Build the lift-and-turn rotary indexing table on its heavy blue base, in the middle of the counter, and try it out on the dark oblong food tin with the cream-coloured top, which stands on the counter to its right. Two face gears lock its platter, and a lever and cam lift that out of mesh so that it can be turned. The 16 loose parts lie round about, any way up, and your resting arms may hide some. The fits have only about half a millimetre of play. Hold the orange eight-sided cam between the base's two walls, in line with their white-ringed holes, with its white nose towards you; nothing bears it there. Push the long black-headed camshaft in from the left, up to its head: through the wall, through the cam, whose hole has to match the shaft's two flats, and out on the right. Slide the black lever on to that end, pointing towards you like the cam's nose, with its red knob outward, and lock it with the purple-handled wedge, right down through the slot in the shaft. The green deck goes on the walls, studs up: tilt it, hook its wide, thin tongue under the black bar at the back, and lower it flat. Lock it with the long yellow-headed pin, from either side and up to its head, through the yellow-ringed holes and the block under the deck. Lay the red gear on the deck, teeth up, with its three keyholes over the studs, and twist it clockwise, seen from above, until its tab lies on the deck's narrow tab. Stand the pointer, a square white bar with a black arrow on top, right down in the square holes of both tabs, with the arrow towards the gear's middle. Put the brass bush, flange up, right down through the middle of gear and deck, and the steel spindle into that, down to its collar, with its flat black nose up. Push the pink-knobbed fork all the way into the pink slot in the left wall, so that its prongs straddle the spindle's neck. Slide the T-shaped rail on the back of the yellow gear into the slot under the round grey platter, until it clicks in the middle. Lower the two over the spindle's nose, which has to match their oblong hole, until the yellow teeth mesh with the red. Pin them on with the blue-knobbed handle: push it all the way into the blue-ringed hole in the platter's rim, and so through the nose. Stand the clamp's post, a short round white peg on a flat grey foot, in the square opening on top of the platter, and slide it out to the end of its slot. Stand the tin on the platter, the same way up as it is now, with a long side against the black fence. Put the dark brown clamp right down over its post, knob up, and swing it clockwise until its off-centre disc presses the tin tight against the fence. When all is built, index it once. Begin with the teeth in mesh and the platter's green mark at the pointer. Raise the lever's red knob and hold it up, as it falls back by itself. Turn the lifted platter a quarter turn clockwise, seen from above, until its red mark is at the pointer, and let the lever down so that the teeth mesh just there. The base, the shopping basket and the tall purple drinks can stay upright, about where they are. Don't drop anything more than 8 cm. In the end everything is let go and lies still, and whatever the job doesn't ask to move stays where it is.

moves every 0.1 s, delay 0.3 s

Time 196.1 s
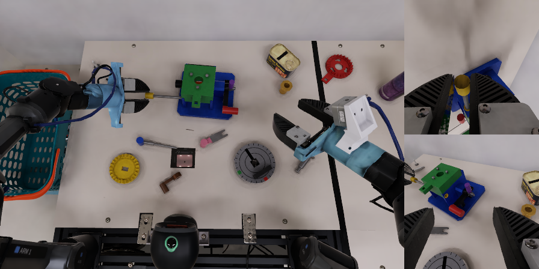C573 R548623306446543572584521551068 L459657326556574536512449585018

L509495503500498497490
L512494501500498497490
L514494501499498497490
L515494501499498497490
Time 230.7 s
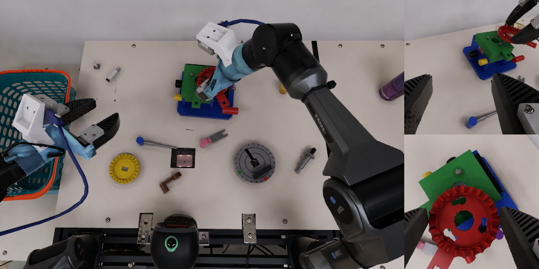C573 R503638335461588527562504578083 L442626304555547569582482446066

R493490510504503502490
R494492509504503502490
R494493509504502502490
R493493508505502501490
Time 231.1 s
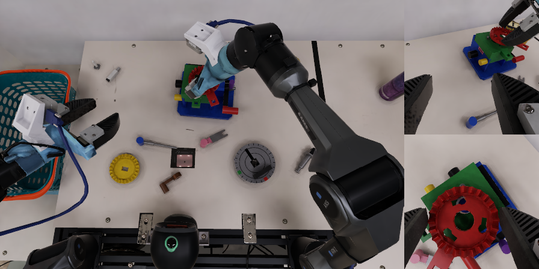C573 R498639336462588529565503576083 L442626304555547569582482446066

R493493509505502501490
R494493508505502501490
R496492507504502502490
R498492506503501501490
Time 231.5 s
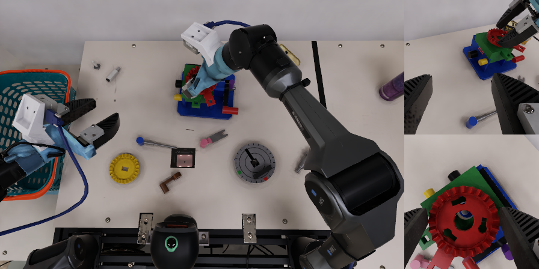C573 R496641337463588530566503575083 L442626304555547569582482446066

R500492505503501501490
R500492505503501501490
R500492504503501501490
R500492504503501501490
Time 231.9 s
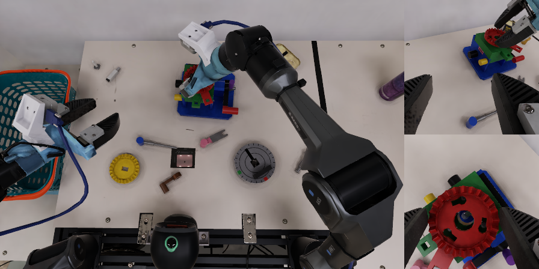C573 R495641338463587531567502574083 L442626304555547569582482446066

R500492504503501501490
R500493503
R500494502
R500495501
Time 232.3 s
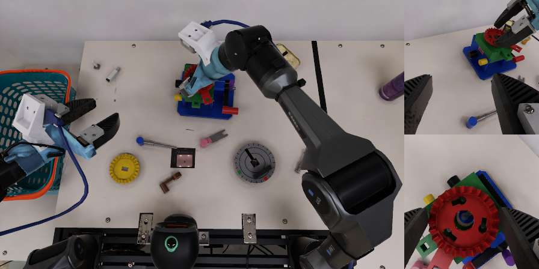C573 R495641338463587532567502574083 L442626304555547569582482446066

R500496500
R501498500
hold
hold
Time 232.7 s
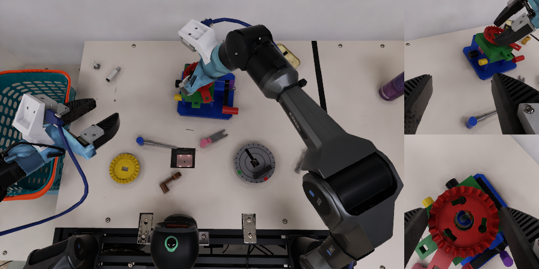C573 R495639339462586534567501574083 L442626304555547569582482446066

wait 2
R499501496500498500490
R497502493500497501490
R498504496
R498504501500499500490
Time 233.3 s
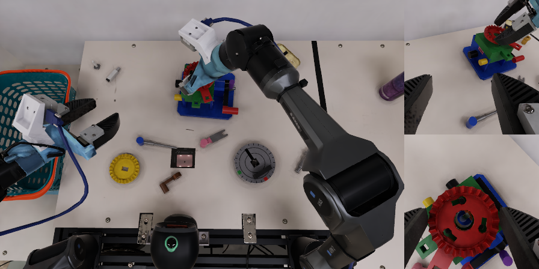C573 R495639339462586534567501574083 L442626304555547569582482446066

R498503503
R497505502500501501490
R496507502499501501490
R498507502
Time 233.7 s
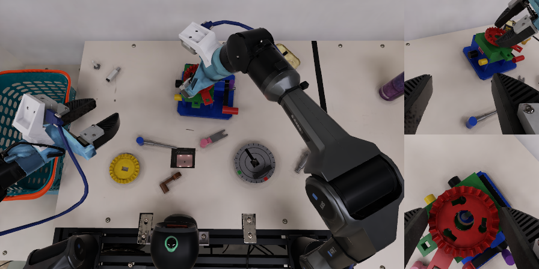C573 R495640338462586533566501575083 L442626304555547569582482446066

R500507501499500499490
R500506500
R499505500
R499505500
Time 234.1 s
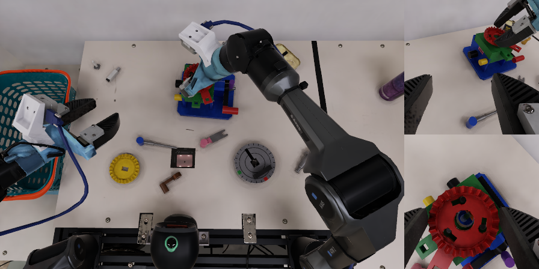C573 R495640338461586534567500575083 L442626304555547569582482446066

R499505500
R499505500
R499504500
R499503500
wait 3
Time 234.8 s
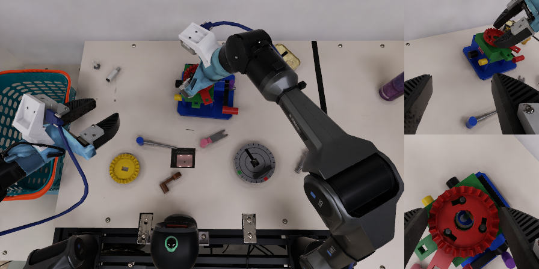C573 R495641339462586534567501574083 L442626304555547569582482446066

hold
R499503499
R498506499499500501490
R500507500
R502508501
R502506502
R502507501
R502510500
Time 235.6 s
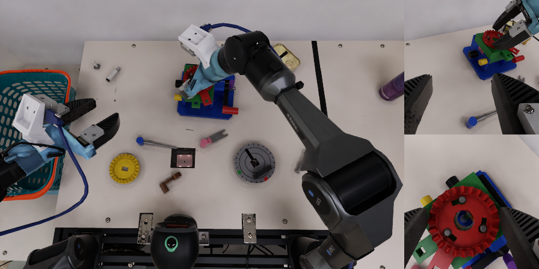C573 R494643339462586533567501574083 L442626304555547569582482446066

R503512500
R500500500500500500490
hold
hold
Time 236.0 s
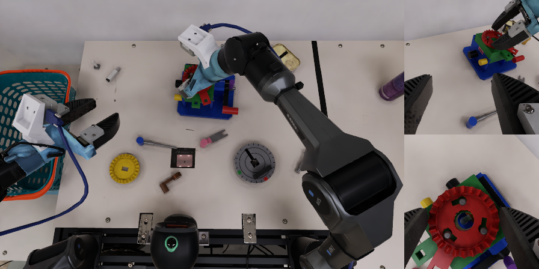C573 R494643339461586534567501574083 L442626304555547569582482446066

R501502500
R501502500500500500514
R501502500500500500508
R501501500500500500507
hold
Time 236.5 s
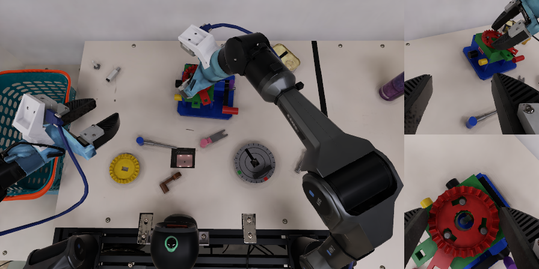C573 R494643339461585534567501574083 L442626304555547569582482446066

hold
hold
hold
hold
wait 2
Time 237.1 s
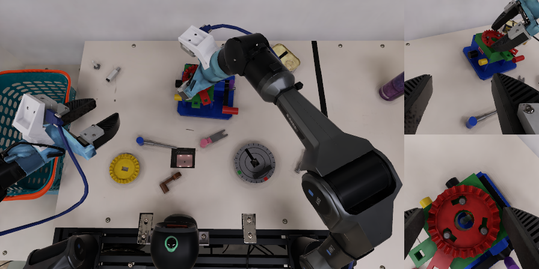C573 R494644339461586534567501574090 L442626304555547569582482446066

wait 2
R504489493499502499500
R509480486498504498500
R510478482497511498490
R508482480496515497490
R505490481496520497489
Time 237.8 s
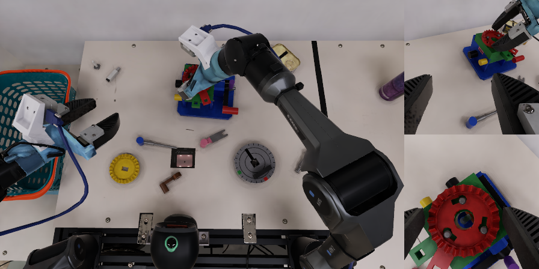C573 R495642338461586534568501574090 L442626304555547569582482446066

R504495482496522497494
R504498483497523498492
R504498484498524498495
R504499484499525499494
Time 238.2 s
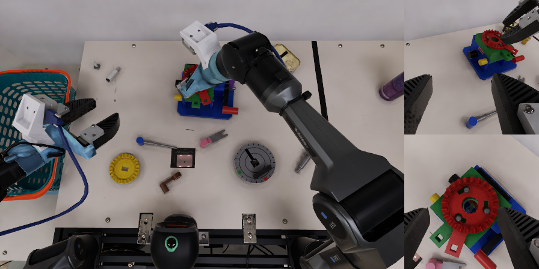C573 R496635334469587539579501561077 L442626304555547569582482446066

R505500483500525499500
R506502483501525499500
R506504483502525499500
R506506483504524499500
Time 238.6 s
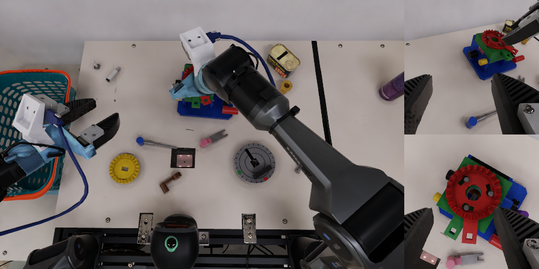C573 R497634329479587544591501541070 L442626304555547569582482446066

R507507484504522499500
R507506488504517499500
R507505491504513499500
R507505493503511498500
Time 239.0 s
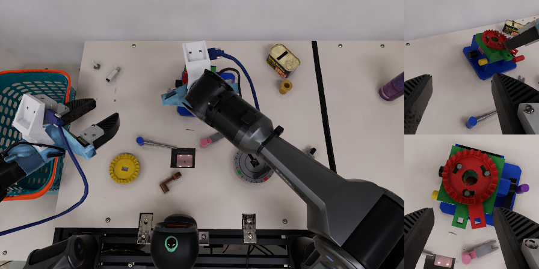C573 R498636323493586551599501513068 L442626304555547569582482446066

R506506494503510498500
R506506494503509498500
R506507494503509497500
R507507494503508497500
